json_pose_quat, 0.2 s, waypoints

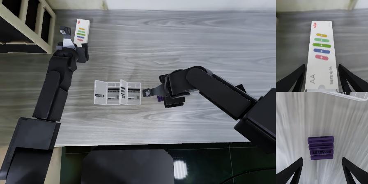R 606 -176 38, 1 0 -100, 99 15 1, 73. L 820 190 18, 77 -8 -64, -9 -100 2, 63. Base. Camera 507 -40 636, 17 -3 -98, -1 -100 3
{"right": {"position": [0.606, -0.176, 0.038], "rotation": [0.001, 0.653, 0.758, 0.003], "gripper": 0.073}, "left": {"position": [0.820, 0.190, 0.018], "rotation": [0.025, 0.905, -0.036, 0.424], "gripper": 0.063}, "base": [0.000, 0.000, 0.000]}

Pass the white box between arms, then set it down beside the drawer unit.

{"right": {"position": [0.605, -0.176, 0.032], "rotation": [0.002, 0.647, 0.763, 0.002]}, "left": {"gripper": 0.078}}
